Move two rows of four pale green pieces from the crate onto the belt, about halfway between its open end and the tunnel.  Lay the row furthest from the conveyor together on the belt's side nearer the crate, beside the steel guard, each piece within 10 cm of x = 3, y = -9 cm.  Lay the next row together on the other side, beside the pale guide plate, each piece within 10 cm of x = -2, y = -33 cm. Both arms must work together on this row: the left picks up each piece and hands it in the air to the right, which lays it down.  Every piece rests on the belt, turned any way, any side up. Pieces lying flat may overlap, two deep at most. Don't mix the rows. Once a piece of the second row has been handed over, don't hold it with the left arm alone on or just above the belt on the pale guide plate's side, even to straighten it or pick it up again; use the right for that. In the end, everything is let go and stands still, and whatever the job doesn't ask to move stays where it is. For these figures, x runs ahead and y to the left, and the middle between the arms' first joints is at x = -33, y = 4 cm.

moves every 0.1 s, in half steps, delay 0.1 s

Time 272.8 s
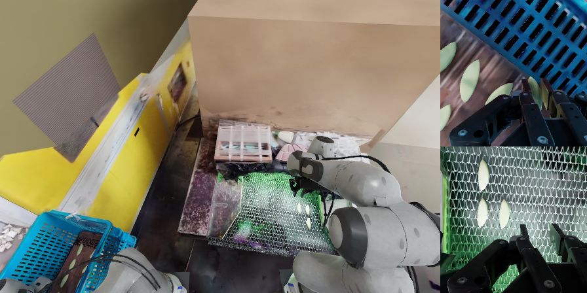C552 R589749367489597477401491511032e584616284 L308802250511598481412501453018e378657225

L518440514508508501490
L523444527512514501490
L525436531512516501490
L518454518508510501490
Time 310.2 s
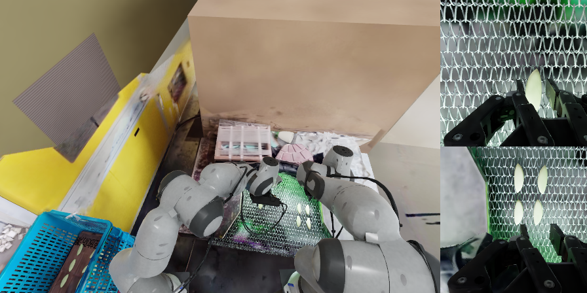C552 R604743359499600491401500516032e571617267 L548778367497599484401500517031e475644314

hold
hold
hold
L498480500
L498458500
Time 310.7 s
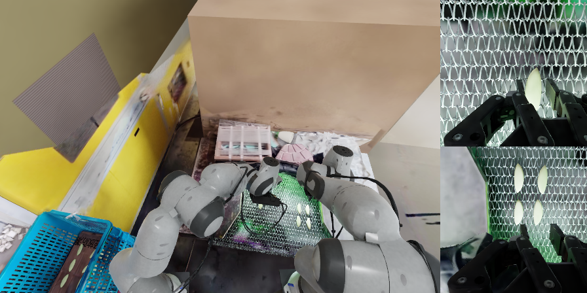C552 R604743359499600491401500516032e571617267 L548778367497599485401499517031e475643314

L472434499
L446428496
L428448494
L432464494
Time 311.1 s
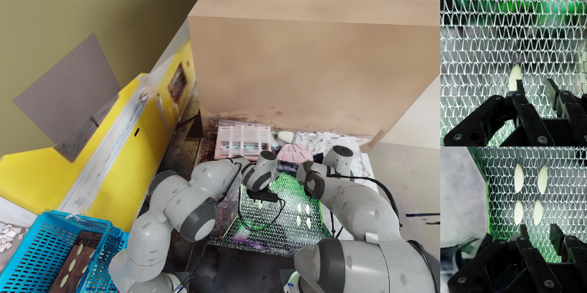C552 R604743359499600491401500516032e571617267 L541766367496599485401499516031e469636309

L442478493
L442474495
L438470495
L438472495
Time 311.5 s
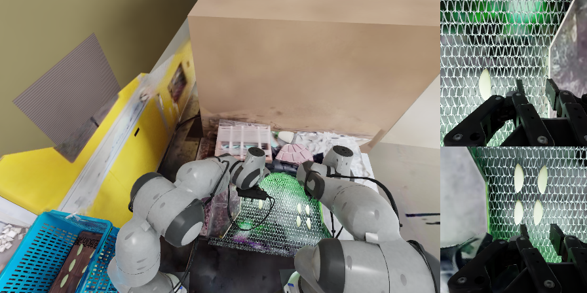C552 R604743359499600491401500516032e571617267 L528760367496599485401499516031e462629304

L440474495
L440474495
L444474494
L466484494
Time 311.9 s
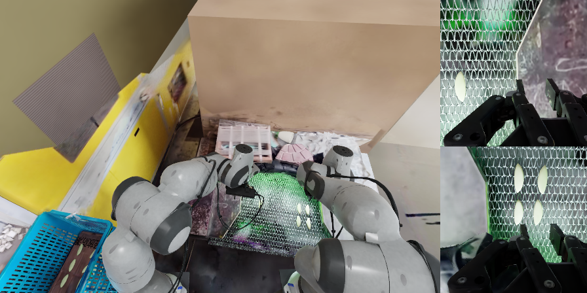C552 R604743359499600491401500516032e571617267 L515754367496599485401499516031e455624298

L474490495
L474490497
L468484498
L474486495
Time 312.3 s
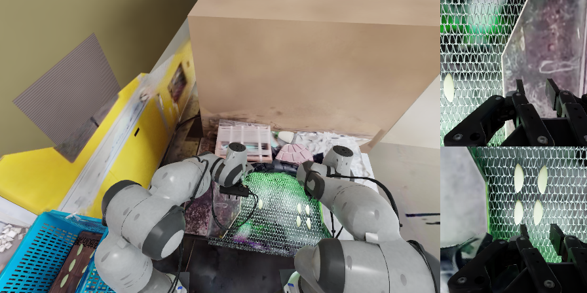C552 R604743359499600491401500516032e571617267 L509751367496599485401499516031e451622295

L485494494
L486496496
L486494498
L484492498
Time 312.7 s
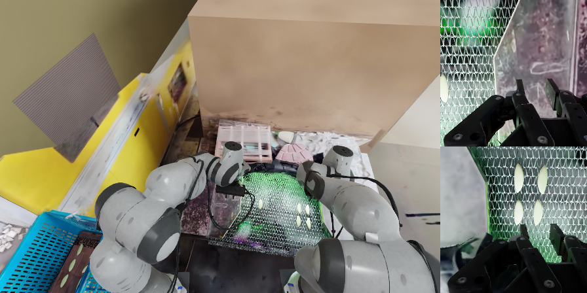C552 R604743359499600491401500516032e571617267 L505749366496599485401499516031e449621293

L486494496
L488494497
L492498497
hold
